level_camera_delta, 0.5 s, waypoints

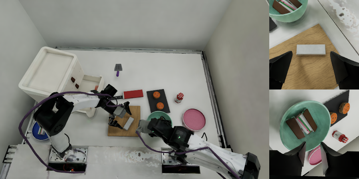R 163 845 237, -16 82 55, 15 -53 83, 33. L -34 892 274, 78 43 -46, -51 0 -86, 90. Camera 963, 2 88 47, 100 -2 0

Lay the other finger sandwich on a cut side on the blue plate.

R500500500500500500501 L511523501502499501501
